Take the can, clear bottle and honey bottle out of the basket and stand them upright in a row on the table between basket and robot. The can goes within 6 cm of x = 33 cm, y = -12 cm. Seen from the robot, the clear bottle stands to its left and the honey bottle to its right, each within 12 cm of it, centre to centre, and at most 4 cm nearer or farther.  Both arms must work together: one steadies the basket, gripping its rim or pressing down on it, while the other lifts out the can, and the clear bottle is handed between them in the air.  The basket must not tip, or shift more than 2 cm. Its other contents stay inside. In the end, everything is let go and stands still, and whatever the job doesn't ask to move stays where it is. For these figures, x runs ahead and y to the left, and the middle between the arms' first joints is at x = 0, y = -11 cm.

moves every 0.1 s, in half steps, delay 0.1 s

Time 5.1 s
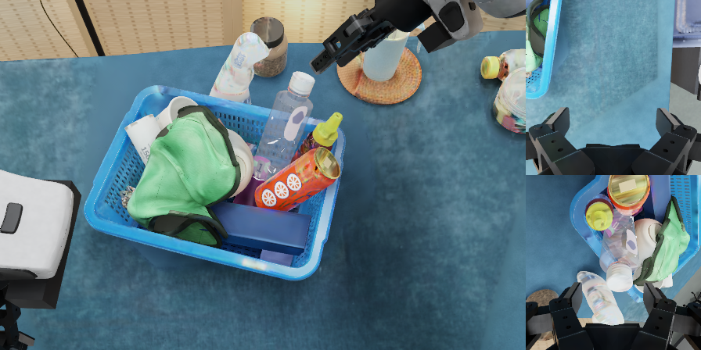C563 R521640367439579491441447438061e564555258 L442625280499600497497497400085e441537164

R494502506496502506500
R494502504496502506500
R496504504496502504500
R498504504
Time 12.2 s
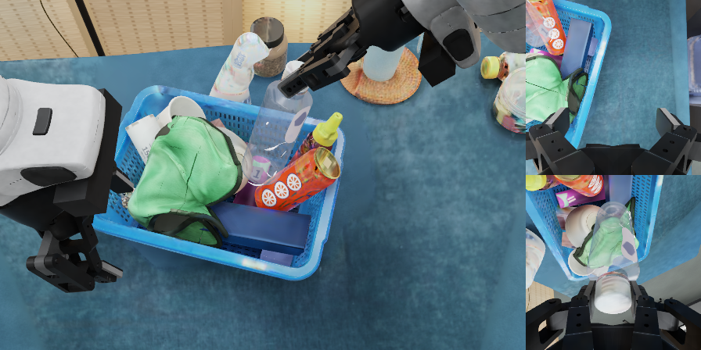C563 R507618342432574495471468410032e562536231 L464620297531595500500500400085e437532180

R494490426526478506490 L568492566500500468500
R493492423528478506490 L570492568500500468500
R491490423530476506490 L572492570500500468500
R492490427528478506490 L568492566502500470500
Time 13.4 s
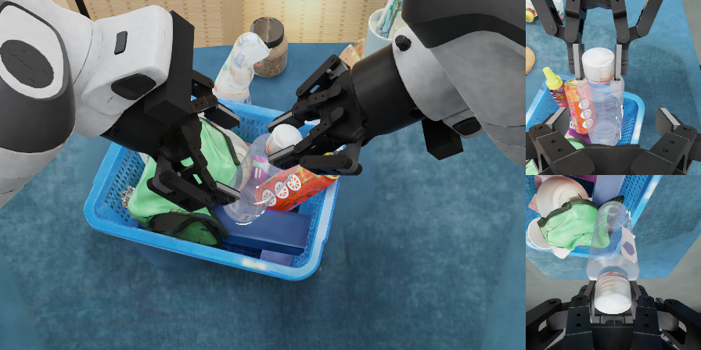C563 R503617320427568498501499400032e562530210 L492621316563577501503499400085e440530204

R497492490 L537542512
R497492490 L529536510
R496494492 L524530507
R496494492 L520526507
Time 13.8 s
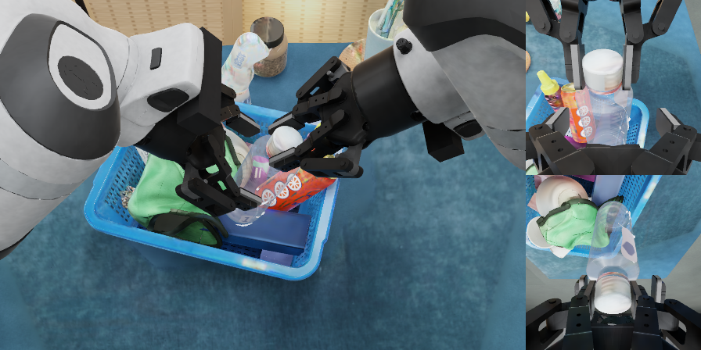C563 R503617319427568498502499400032e562530209 L497627317564577500502499400085e441530209

R496496494 L520524505
R498498496 L516518505
L516520503
L516520503
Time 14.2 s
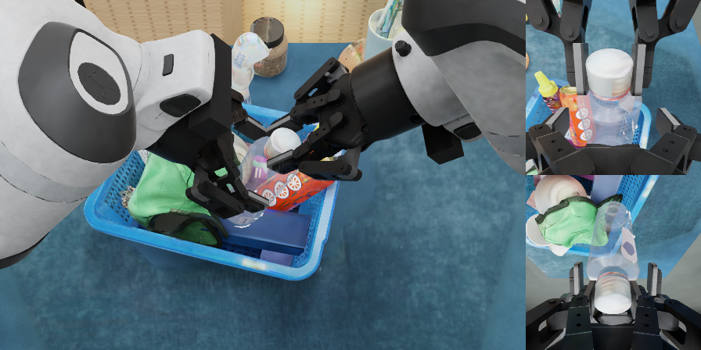C563 R502616318427568499502500400032e562530208 L499629318564577501502499400085e442530210

L514520503
L512518503
L510514503
L508512502
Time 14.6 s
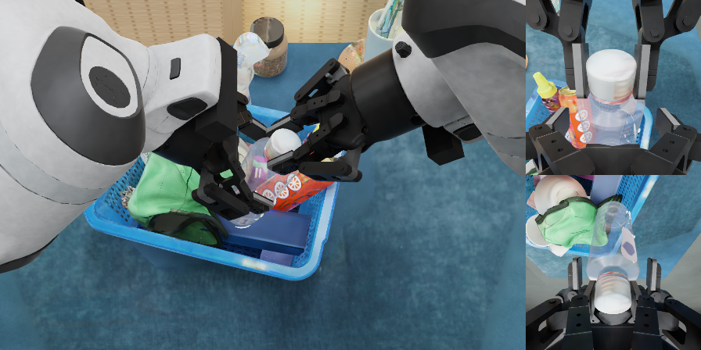C563 R502616318427568499502500400032e562530208 L500630318564577500502499400085e443530211

L506510502
L506508502502500498460
L506508500502500500460
L504508500502500500460
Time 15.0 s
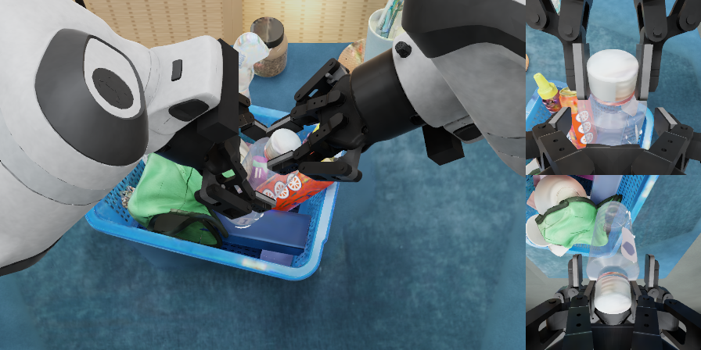C563 R502616318427568499502500400032e562530208 L501631318564577501502500400071e443530212

L502504500500500500460
L500502500500500500460
L500500498500500500460
L500500498500500500460
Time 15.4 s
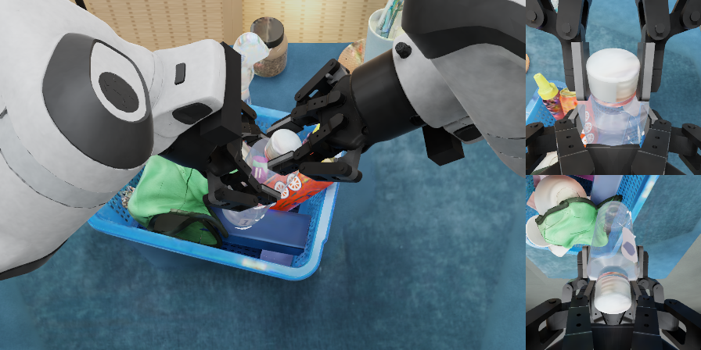C563 R502617318427568499502500400032e562530208 L501631318564577502502500400054e443531212

L500500498498500500460
R500498502500500500520
R500498502500500500520
R500498502500500500520
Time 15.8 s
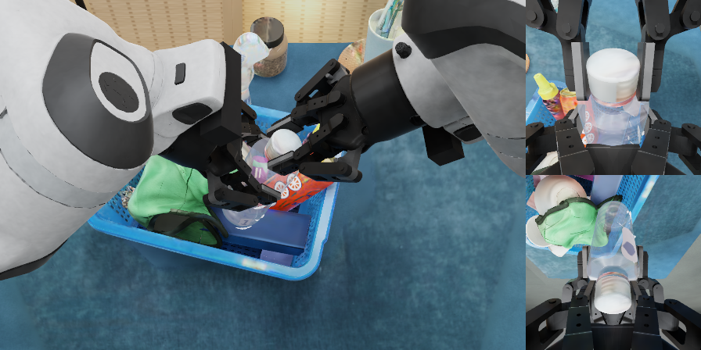C563 R502617318427568499502500400035e562530208 L501631318564577502502500400054e443531212

R500498502500500500514
R508490502500500500505
R518482503 L500496500
R536470506500498498500 L500496500
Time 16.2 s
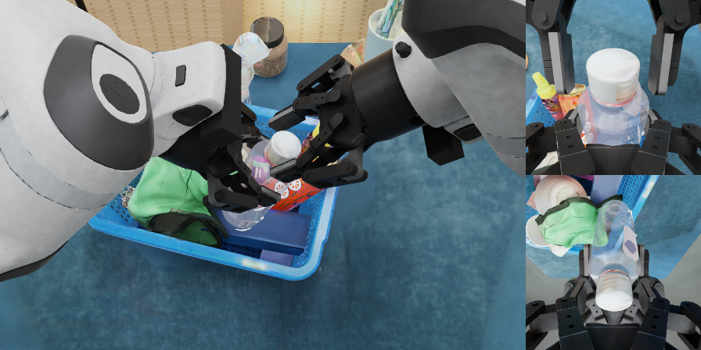C563 R502616318427568499502500400052e563530208 L501632318564577501502500400054e443531212

R556462507500496496500 L500496500
R565476516505488486500 L495496490500498496490
R569494524509480479500 L489494479500498492490
R554524535512474473500 L475494452501494484490
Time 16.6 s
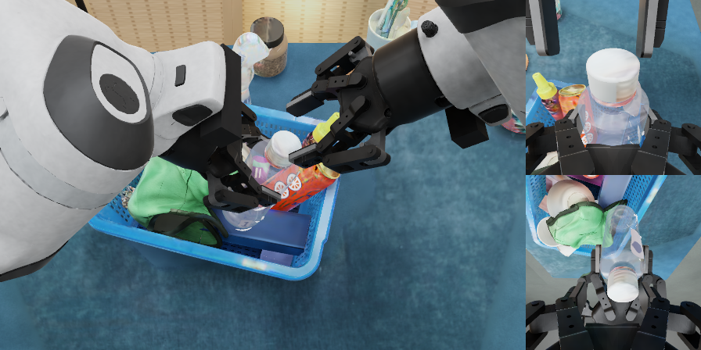C563 R508613321429570500503503400052e563530208 L501632318564576501503500400054e443530212

R541548545514468469500 L460494427503494478490
R528552540512470475500 L458492427503494480490
R521558545511472477500 L453488415505494476490
R519558547514472475500 L453486407506494474490
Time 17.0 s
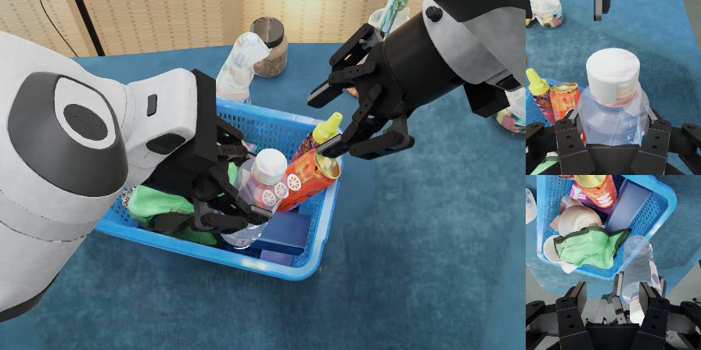C563 R515618326440580497516508402052e563531214 L497633311571570504507499400054e440530206

R519558549516472473500 L452488399506494472490
R517558551516470471500 L450502397506494474490
R517560553518470471500 L452512399507494476490
R517556553516472473500 L457520407507496480490
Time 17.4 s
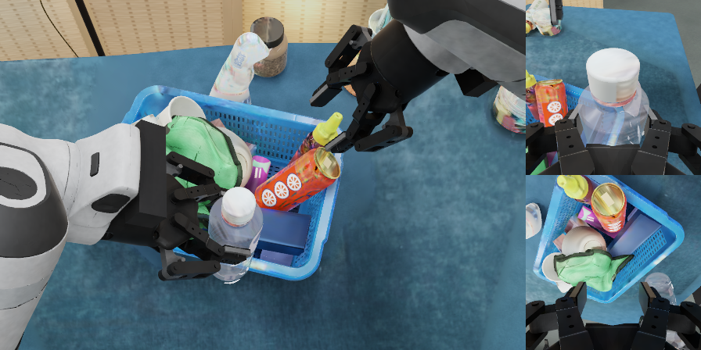C563 R517625331450586496527512404052e563533220 L491634300578563507511498401054e436530197

R519556553516472473500 L465534416505498484490
R521556553516472473500 L468546424505500488490
R521556553516472473500 L470556430504500492490
R514540541511478481500 L479538449504500494490
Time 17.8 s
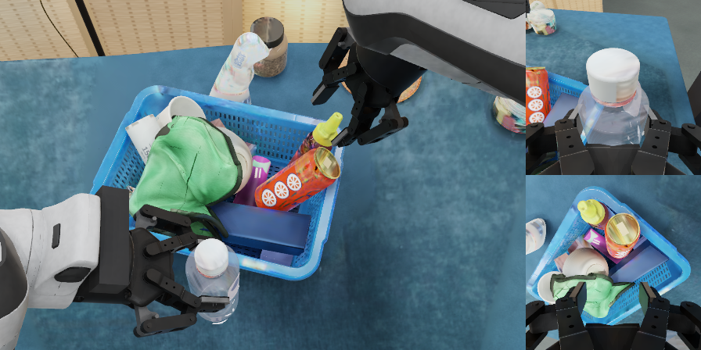C563 R520633338461592498539514409052e562535227 L486641289581558509512498401054e434530191

R514542541511476481500 L482546459506500494490
R517546545513474477500 L484556467506500496490
R521548549516474475500 L482568469
R519550549514474475500 L481580475
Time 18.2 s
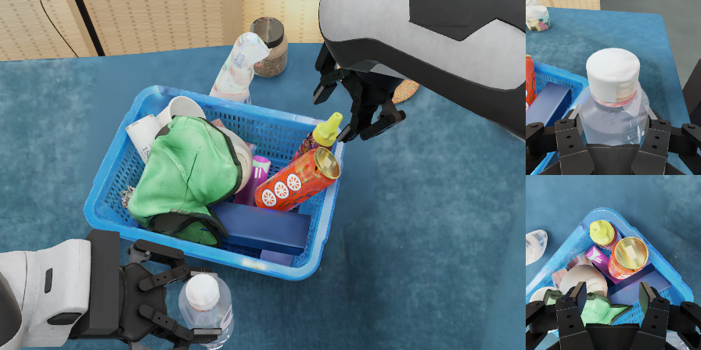C563 R522639343471596500549515414052e561537232 L484649282583556509512499401054e433530192

R517546545513476477500 L483580485
R516540541511478481500 L486574493
R514532535509482483500 L488564499
R514524529507484486500 L492554502
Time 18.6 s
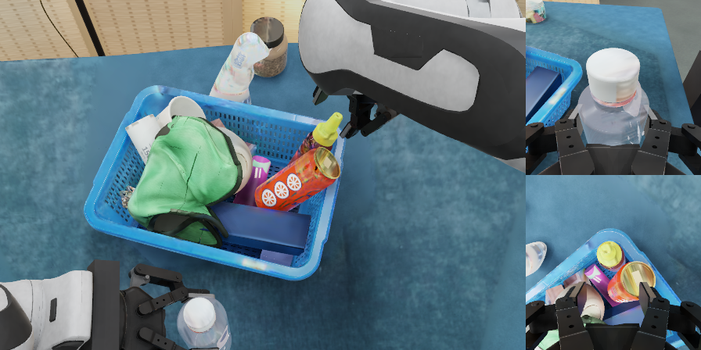C563 R523646348481598504559515421052e559540237 L482660279583555510513499401054e435530201

R515518525507488488500 L494544508
R515514521505488490500 L495536510
R515512519505490490500 L497530510
R513510517505490490500 L498528508
